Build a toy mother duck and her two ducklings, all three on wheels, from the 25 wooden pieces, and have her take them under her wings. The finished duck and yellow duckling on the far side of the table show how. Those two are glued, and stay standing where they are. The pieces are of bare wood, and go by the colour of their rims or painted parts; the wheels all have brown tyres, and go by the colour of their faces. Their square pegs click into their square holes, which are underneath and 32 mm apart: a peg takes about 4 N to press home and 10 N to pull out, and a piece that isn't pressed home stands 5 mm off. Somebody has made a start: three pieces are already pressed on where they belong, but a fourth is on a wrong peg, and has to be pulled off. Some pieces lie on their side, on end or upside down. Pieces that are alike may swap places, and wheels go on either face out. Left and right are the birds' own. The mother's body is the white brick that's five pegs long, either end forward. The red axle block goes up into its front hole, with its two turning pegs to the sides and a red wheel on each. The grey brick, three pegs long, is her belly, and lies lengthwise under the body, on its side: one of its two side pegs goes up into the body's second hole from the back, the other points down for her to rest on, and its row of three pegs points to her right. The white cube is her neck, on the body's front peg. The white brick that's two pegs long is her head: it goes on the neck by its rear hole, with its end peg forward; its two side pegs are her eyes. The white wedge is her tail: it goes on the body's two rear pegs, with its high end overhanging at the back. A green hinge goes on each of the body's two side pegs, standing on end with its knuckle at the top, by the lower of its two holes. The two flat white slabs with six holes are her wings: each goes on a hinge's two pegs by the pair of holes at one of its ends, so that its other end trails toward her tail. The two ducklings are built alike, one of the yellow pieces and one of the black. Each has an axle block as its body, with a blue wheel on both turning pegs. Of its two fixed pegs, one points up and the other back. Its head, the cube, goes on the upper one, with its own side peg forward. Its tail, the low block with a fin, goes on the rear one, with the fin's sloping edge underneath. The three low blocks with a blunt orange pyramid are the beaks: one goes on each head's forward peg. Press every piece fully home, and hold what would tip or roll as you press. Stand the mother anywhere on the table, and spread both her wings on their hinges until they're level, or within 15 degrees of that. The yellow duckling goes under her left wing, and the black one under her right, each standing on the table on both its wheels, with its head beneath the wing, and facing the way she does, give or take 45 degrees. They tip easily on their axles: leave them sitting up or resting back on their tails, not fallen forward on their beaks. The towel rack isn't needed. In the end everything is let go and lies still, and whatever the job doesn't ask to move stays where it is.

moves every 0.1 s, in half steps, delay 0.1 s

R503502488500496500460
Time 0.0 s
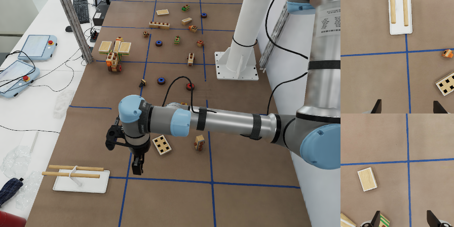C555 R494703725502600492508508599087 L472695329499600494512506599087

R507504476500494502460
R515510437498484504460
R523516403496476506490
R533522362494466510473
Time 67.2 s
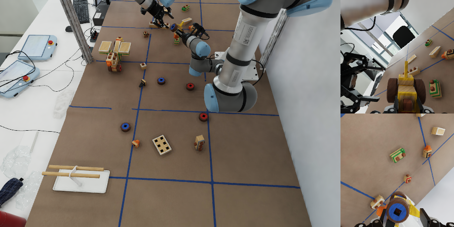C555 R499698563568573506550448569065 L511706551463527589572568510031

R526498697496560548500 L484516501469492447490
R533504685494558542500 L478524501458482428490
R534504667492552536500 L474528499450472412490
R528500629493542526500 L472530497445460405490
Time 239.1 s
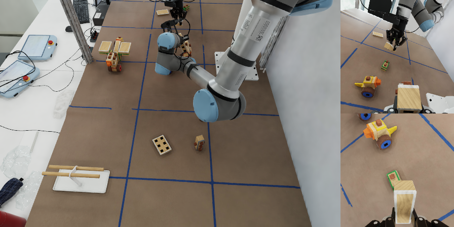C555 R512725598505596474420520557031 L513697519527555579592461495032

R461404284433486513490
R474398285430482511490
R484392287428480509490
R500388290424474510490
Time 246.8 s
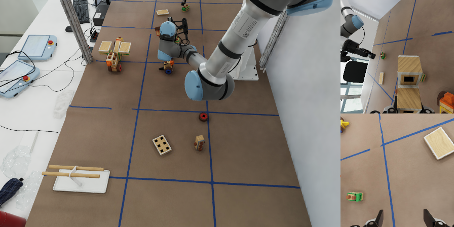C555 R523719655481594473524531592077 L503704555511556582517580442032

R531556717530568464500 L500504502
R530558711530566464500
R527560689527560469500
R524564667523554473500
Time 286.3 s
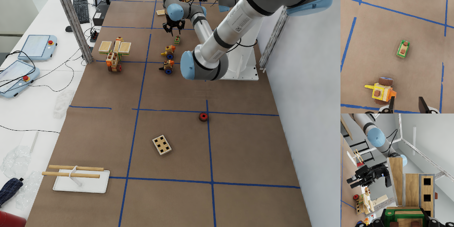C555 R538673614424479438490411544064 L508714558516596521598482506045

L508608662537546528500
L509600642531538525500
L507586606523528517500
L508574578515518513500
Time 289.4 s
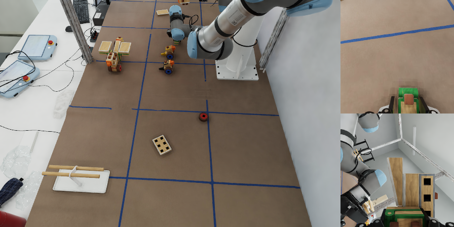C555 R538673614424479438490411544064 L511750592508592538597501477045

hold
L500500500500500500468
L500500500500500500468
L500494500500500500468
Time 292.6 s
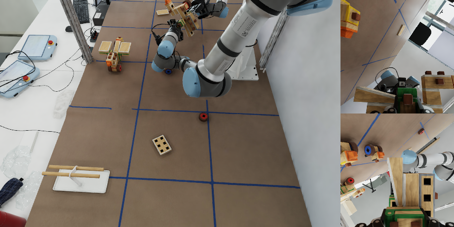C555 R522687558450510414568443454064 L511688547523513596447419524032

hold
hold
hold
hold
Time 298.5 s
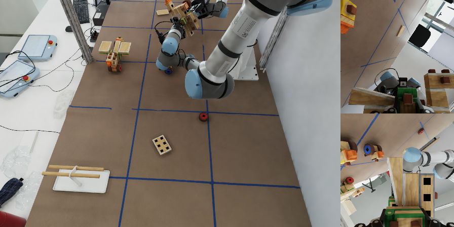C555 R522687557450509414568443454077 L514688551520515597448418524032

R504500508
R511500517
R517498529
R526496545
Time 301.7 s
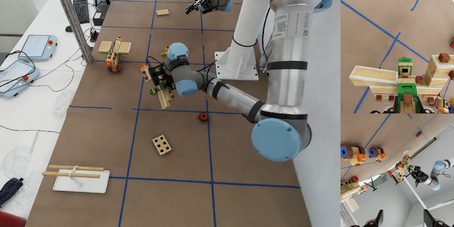C555 R530685571449510414568443453077 L490707435479593531459463583032

L469524321451490514490
L467524321451490516490
L467524321451490516490
L467526321453490516490
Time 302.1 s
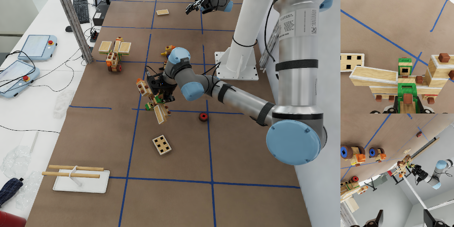C555 R530685571449510414568443453077 L487710417473595514458476587032

L467528321453490516490
L470534331455490514490
L472540337457492514490
L478544373467494512490
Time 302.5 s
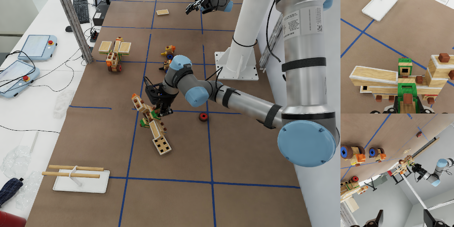C555 R530685571449510414568443453077 L482713396466594494455490589032

L485548405474496507490
L493544440484498505490
L496538466490498502490
L499526482
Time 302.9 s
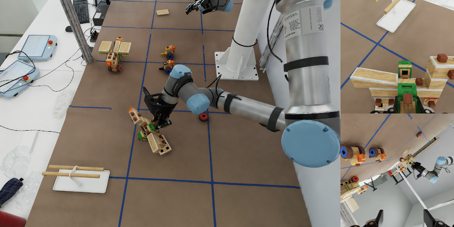C555 R530685571449510414568443453077 L480718382463591482454499589032

L502518492
L502510496
L502506500
hold
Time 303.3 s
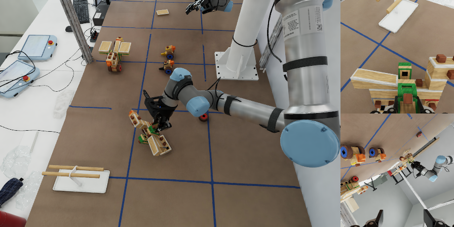C555 R530685571449510414568443453077 L480720381463591481453499588032

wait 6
R492506510504500494500 L500496508502504502490
R485510523507500488500 L503492518504506506490
R465526556519506471500 L506480548511516513490
R448538587528512455500 L512468574515526523490
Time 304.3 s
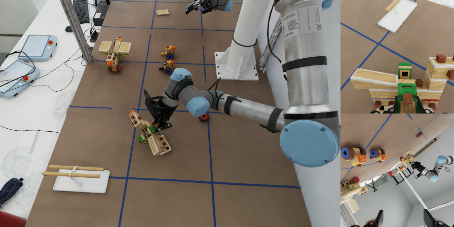C555 R529686572449512415566442453077 L480720382462591482454499589032

R426554624537526434500 L519454605522536531490
R411564652544538418500 L522444629526544539490
R402570669545556406500 L527438647530548545490
R399574679545570402500 L530434657530550547490
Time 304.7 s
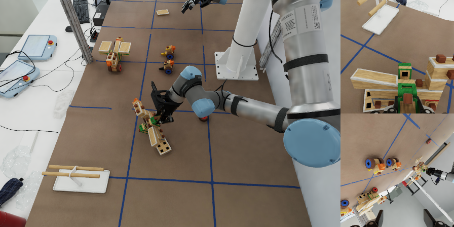C555 R520693587449540424543436437077 L482715396448585497470485594032

R401572679539584402500 L532430661532552548490
R405570679535594404500 L532428661532552548490
R410564673530604410500 L532428661532554548490
R414560666528610417500 L534426661532554548490
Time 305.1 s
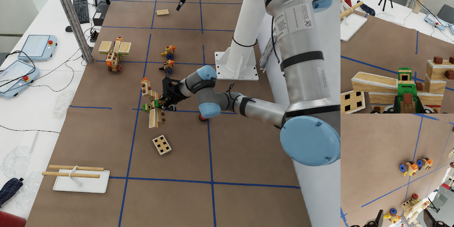C555 R509701605450569448499439420077 L485709413435574518493471595032

R417556656524616423500 L534430659532554548490
R421552650521620429500 L534428661534554548490
R423550644519624437500 L534428661534554548490
R425548640517628441500 L534428661534554548490
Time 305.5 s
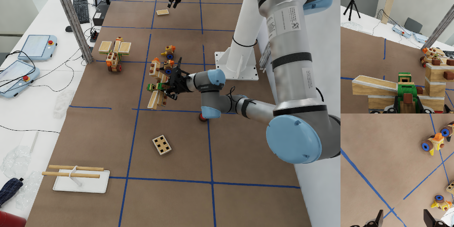C555 R498709624460589479444458429077 L489700432429556542521460589032

R427548638515630447500 L534428661532552548490
R428548634516632451500 L534428661532552548490
R430546630516632457500 L536428660532552548490
R432544625516634459500 L536428658532554548490
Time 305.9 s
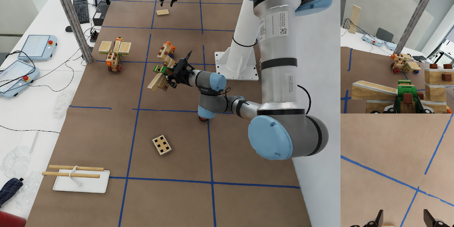C555 R489715641477597503408479467077 L493692452432535564548455575032

R434544621516634463500 L536428660532554550490
R434542619516636467500 L538428658532554550490
R436542617517636469500 L536428658532554550490
R436542615517638471500 L536428656534554550490
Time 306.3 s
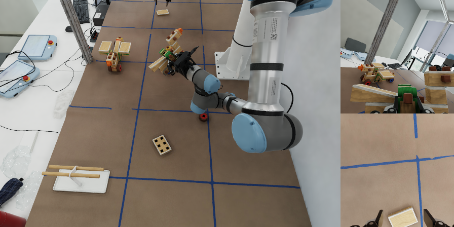C555 R481721656499599517402496521077 L497684472444512582572459556032

R437544613517638473500 L536428656532554550490
R437546611517638475500 L536428654532554548490
R443552607519634477500 L533436637528548545490
R447558605519630479500 L528442621526542539490
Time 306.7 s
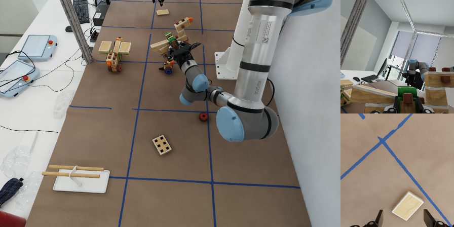C555 R474727670521596518430502571077 L502676491464490593589469532032

R464560582515602483500 L522456591520532531490
R479558563511576487500 L515466567515524523490
R492548538508548492500 L510478544511516515490
R499538522504526496500 L505486524506510510490
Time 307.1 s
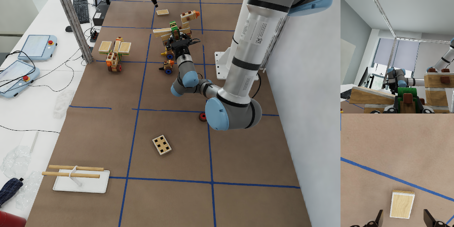C555 R469734681535593511468501595077 L505670503480478595597479516032

R501524512502514498500 L503490512504504506490
R500514506 L500494504
R500508502 L500496502
hold
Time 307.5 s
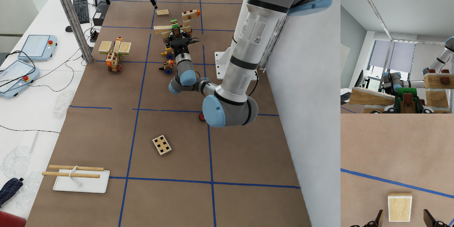C555 R469737683537592509477500597077 L505669505483476595598482513032

hold
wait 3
R506508496
R512516495
R520534495
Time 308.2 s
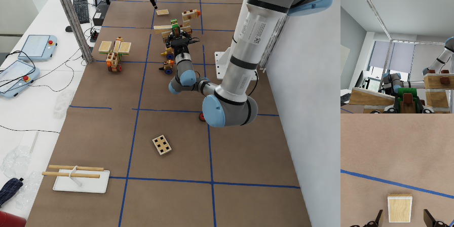C555 R469738683537593509477500597077 L505669506483475595598483513032

R528548499
R532558502
R532564506
R530562507
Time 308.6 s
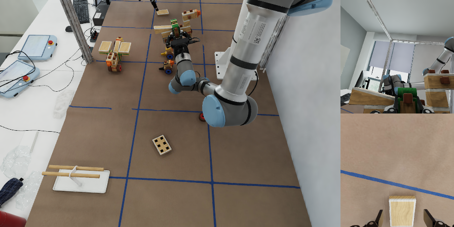C555 R472744682537593509477500597077 L505669506483475595598483513032

R526556507
R522546507
R518536507
R514524505
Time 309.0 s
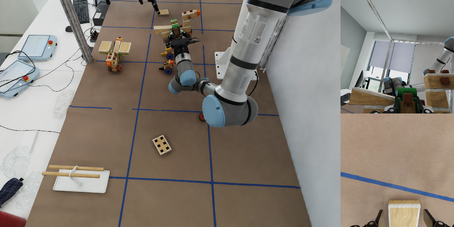C555 R474749683537593509477500597077 L505669506483475595598482513032

R510518506
R506510504
R504506504
R504504504500500498460
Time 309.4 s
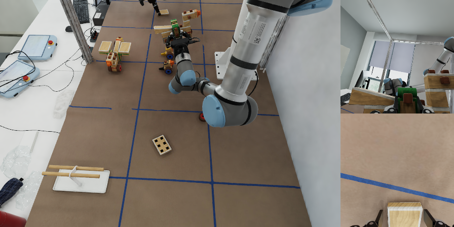C555 R475752683537593509477500597077 L505669506483475595598482513032

R502502504500500498460
R502500502500500498460
hold
R500498500500500500460
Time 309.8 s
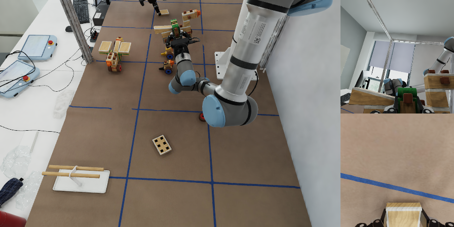C555 R476752683538592509477500597063 L505669506483475595598482513032

R500498500500500500460
R498498500500500502460
R498492498
R498488498
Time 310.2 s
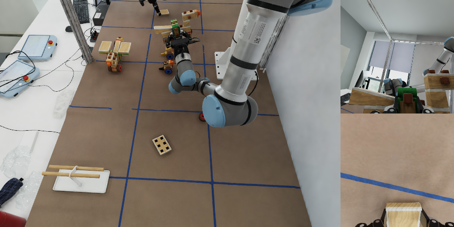C555 R476752683538592509477500597063 L505669506483475595598482513032

R500468500
R500450500
R505424478496492510490
R508404456495482520490
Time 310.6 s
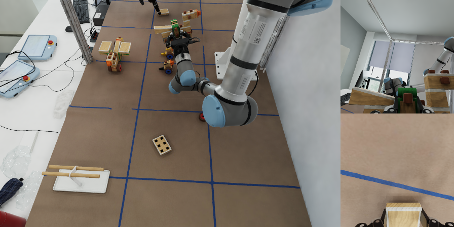C555 R476749682537592509477500597063 L505669506483475595598482513032

R514396413490466539490
R520392379487454555490
R526398345481442569490
R531404320480434579490
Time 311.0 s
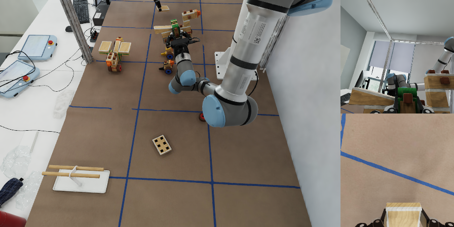C555 R477737674523597509465499594063 L505669506483475595598482513032

R535406306478430583490
R536408296476428587490
R536408292474426587490
R536408288474426587490
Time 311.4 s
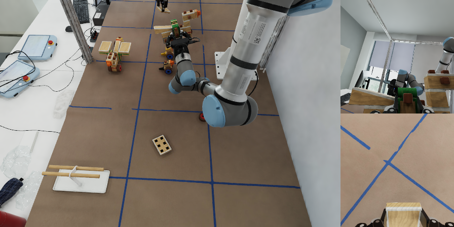C555 R480727652488599503441490580063 L505669506483475595598482513032

R538406288474426587490
R538406288474426589490
R540406290474426589490
R540406290474426589490
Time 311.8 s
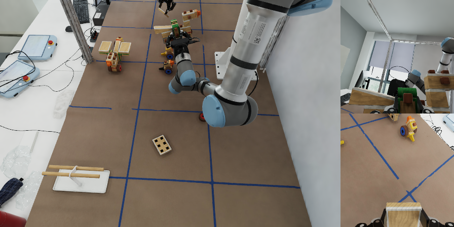C555 R484717626455588484425472560063 L505669506483475595598482513032

R542406292474426587490
R544406294474426587490
R544410296474426587490
R544410296474426587490
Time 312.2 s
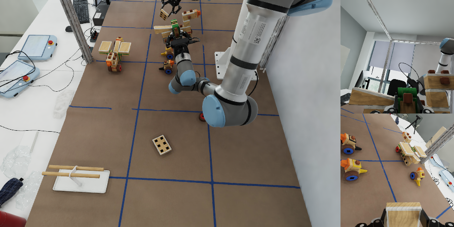C555 R488706601436564457423449539063 L505669506483475595598482513032

R544410296474426589490
R546410298474426589490
R546412298474428589490
R546412298474428589490
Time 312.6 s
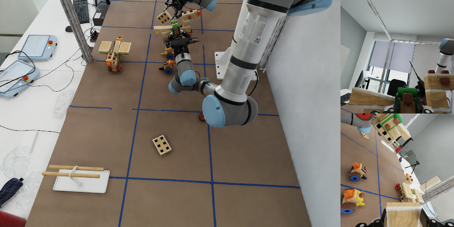C555 R493695575436534431436426523063 L505669506483475595598482513032

R547418308476432583490
R543422316478436579490
R538432338481444567490
R531440356485454557490
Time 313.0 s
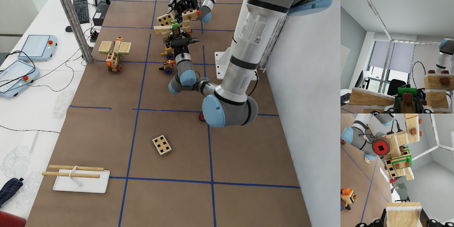C555 R499685551452506412460410516063 L505669506483475595598482513032

R524452379488464545490
R521460395492472534490
R514472417495482522490
R511480435497490514490
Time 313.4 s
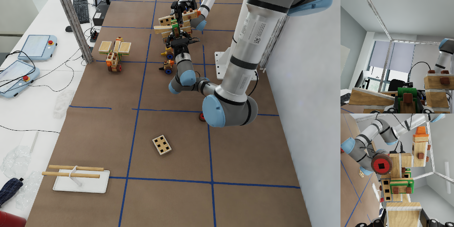C555 R502679536468493406476404515063 L505669506483475595598482513032

R506486456498494508490
R504492468
R505496480
R503500488
